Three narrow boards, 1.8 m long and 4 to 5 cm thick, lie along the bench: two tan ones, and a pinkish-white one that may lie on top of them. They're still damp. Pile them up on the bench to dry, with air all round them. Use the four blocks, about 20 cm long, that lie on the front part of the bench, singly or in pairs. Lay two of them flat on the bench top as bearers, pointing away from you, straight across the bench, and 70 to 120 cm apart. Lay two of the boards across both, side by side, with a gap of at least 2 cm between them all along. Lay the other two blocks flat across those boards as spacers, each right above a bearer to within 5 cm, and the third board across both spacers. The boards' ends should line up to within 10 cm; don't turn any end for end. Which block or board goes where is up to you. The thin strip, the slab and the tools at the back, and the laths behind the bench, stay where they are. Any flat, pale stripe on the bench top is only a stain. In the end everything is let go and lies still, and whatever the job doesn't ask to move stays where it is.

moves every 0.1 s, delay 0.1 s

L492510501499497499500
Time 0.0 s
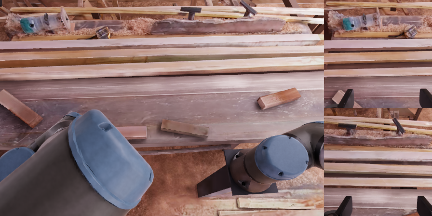C563 R596582377497587550600499508087 L392586365499589546600499505088

L473538504495489496500
L447578504489478492500
L431615497483467488500
L429640482480461487500
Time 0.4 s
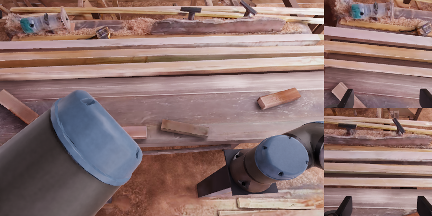C563 R596582377497587550600499508087 L380603366497592539597494522088

L456596482487473492500
L467598471486472493500
L476600461485470494500
L479628444480462492500
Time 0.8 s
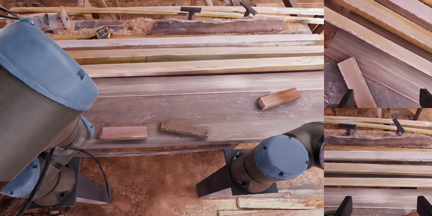C563 R596582377497587550600499508087 L363642359497598519581491558088

L493598448484470495500
L501561463490481497500
L502526483496491499500
L500506496
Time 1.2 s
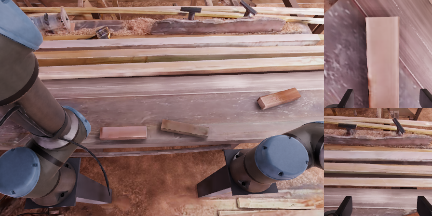C563 R596582377497587550600499508087 L360675342500600500555500583088

hold
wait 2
R502506502499502501500
R507524508496509503500
R516550516492519505500
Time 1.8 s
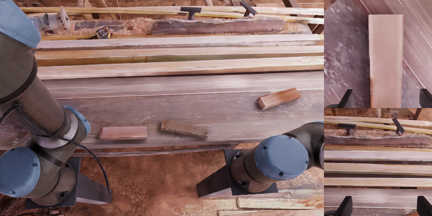C563 R597583377497587549600500506087 L360675342500600500555500583088

R527577519488529508500
R538597515486536510500
R547613504484542512500
R553621490483546512500
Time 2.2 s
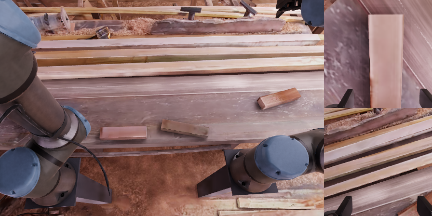C563 R609616383504594533593509464087 L360675342500600500555500583088

R555623474483548511500
R552616459484547510500
R544604449485544509500
R533585447487539508500
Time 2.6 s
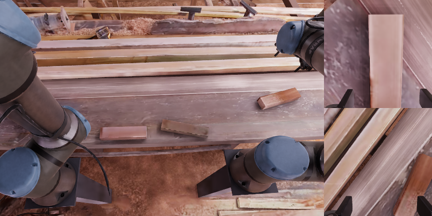C563 R628658370504599510555506417087 L360676342500600500555500583088

R522564454490530506500
R512539469494519504500
R505517486497508502500
R501504497
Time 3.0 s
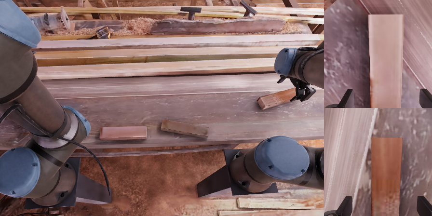C563 R634675358500600500530500405087 L360676342500600500555500583088

hold
hold
hold
R500504500500500500490 L500504500500501500495
R500508500500500500490 L500508500500501500495
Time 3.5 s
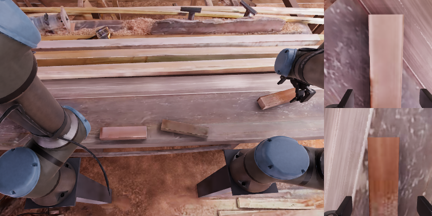C563 R634676358500600500529500404087 L360676342500600500555500583088

R500511500500500500491 L500510500500501499495
R500510500 L500509500
R500509499 L500508500500501500500
R499508499 L500508500
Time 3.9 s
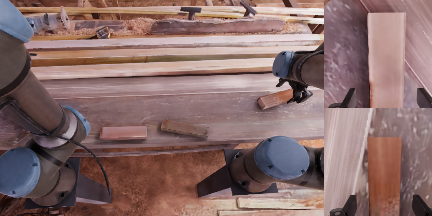C563 R634679358500600500529500404077 L360679342500600500556500583082

R499507499 L500507500
R499506499 L501507500
R500506499 L501506500500501500500
R500506499 L501505500
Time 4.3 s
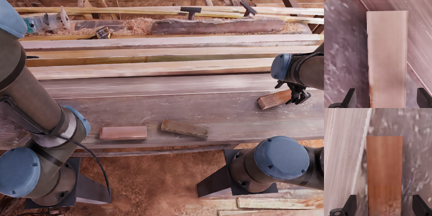C563 R634681358500600500529500404077 L360681342500600500556500583082

R500505500500501500500 L500504501
R500504500 L500504501
R500504499 L500504501500501500500
R499504499 L501503500
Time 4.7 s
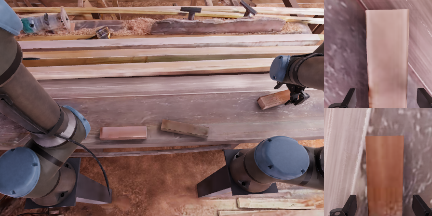C563 R634683358500600500529500404077 L360683342500600500556500583082

R499504499 L501503500
R500503500 L501503500
R500503499 L500503500
R500503499 L500503500
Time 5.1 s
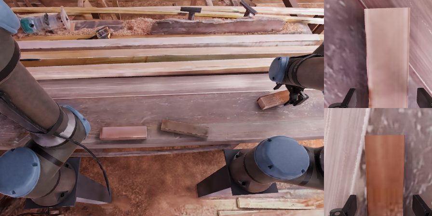C563 R634684358500600500528500404077 L360684342500600500557500582082

R500503499 L500503500500501500500
R500503500 L500503500
R500503499 L501502500
R500504499 L500502500
